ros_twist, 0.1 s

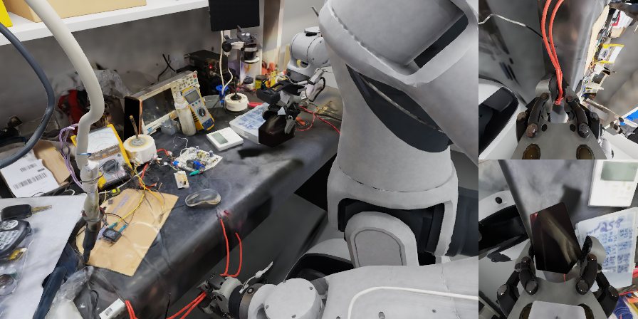R 282 -131 88, 16 38 -91, 92 -40 -1, 91. L 182 384 0, 83 -8 -56, 55 -5 83, 0. Camera -42 604 562, 42 -67 -61, -85 -53 0

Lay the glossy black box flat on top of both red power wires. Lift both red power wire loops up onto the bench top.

right_twist: {linear: {x: -0.010, y: 0.070, z: 0.009}, angular: {x: 0.10, y: -0.01, z: 0.06}}
right_gripper: {position: 0.050}
left_twist: {linear: {x: 0.029, y: -0.012, z: 0.051}, angular: {x: 0.01, y: -0.02, z: -0.01}}
left_gripper: {position: 0.000}
